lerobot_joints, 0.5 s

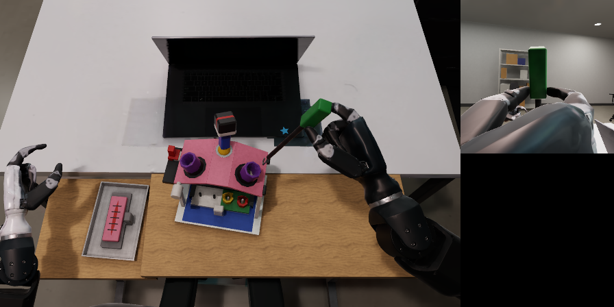R joints -52 -54 47 -27 64 2 -35, 447 -107 403, 12 94 33, 99 -14 5, 20, tips 10 94 161, 10 138 176, -5 101 117, -19 108 113, -38 117 110. L joints -5 36 5 -12 -6 5 16, 450 372 194, 78 -62 -8, 56 64 54, 39, tips 10 100 159, 11 161 162, 26 112 111, 34 109 111, 57 108 108. Camera 133 -19 880, 47 4 -88, 9 -100 0
{"right_j1.pos": -52.2, "right_j2.pos": -54.2, "right_j3.pos": 46.8, "right_j4.pos": -27.1, "right_j5.pos": 64.2, "right_j6.pos": 2.2, "right_j7.pos": -35.3, "right_grip.pos": 30, "right_thumb_x.pos": 10.2, "right_thumb_y.pos": 94.2, "right_thumb_z.pos": 161.3, "right_index_x.pos": 10.1, "right_index_y.pos": 138.4, "right_index_z.pos": 176.5, "right_middle_x.pos": -4.9, "right_middle_y.pos": 100.6, "right_middle_z.pos": 117.4, "right_ring_x.pos": -19.4, "right_ring_y.pos": 108.5, "right_ring_z.pos": 113.3, "right_little_x.pos": -38.3, "right_little_y.pos": 117.2, "right_little_z.pos": 110.4, "left_j1.pos": -4.5, "left_j2.pos": 35.5, "left_j3.pos": 5.2, "left_j4.pos": -11.7, "left_j5.pos": -5.9, "left_j6.pos": 5.4, "left_j7.pos": 16.4, "left_grip.pos": 61, "left_thumb_x.pos": 10.3, "left_thumb_y.pos": 99.7, "left_thumb_z.pos": 158.7, "left_index_x.pos": 11.1, "left_index_y.pos": 161.4, "left_index_z.pos": 162.2, "left_middle_x.pos": 25.8, "left_middle_y.pos": 112.1, "left_middle_z.pos": 110.9, "left_ring_x.pos": 34.2, "left_ring_y.pos": 109.0, "left_ring_z.pos": 110.9, "left_little_x.pos": 57.4, "left_little_y.pos": 107.9, "left_little_z.pos": 107.6}

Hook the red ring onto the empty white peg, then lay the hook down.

{"right_j1.pos": -52.6, "right_j2.pos": -58.2, "right_j3.pos": 51.5, "right_j4.pos": -22.1, "right_j5.pos": 45.2, "right_j6.pos": 0.7, "right_j7.pos": -25.7, "right_grip.pos": 0, "right_thumb_x.pos": 10.2, "right_thumb_y.pos": 93.7, "right_thumb_z.pos": 161.5, "right_index_x.pos": 10.1, "right_index_y.pos": 138.0, "right_index_z.pos": 176.4, "right_middle_x.pos": -4.9, "right_middle_y.pos": 100.6, "right_middle_z.pos": 117.4, "right_ring_x.pos": -19.4, "right_ring_y.pos": 108.5, "right_ring_z.pos": 113.2, "right_little_x.pos": -38.3, "right_little_y.pos": 117.2, "right_little_z.pos": 110.4, "left_j1.pos": -4.5, "left_j2.pos": 35.5, "left_j3.pos": 5.2, "left_j4.pos": -11.7, "left_j5.pos": -5.9, "left_j6.pos": 5.4, "left_j7.pos": 16.4, "left_grip.pos": 69, "left_thumb_x.pos": 10.4, "left_thumb_y.pos": 100.5, "left_thumb_z.pos": 158.6, "left_index_x.pos": 11.1, "left_index_y.pos": 161.4, "left_index_z.pos": 162.2, "left_middle_x.pos": 25.8, "left_middle_y.pos": 112.1, "left_middle_z.pos": 110.9, "left_ring_x.pos": 34.2, "left_ring_y.pos": 109.0, "left_ring_z.pos": 110.9, "left_little_x.pos": 57.4, "left_little_y.pos": 107.9, "left_little_z.pos": 107.6}
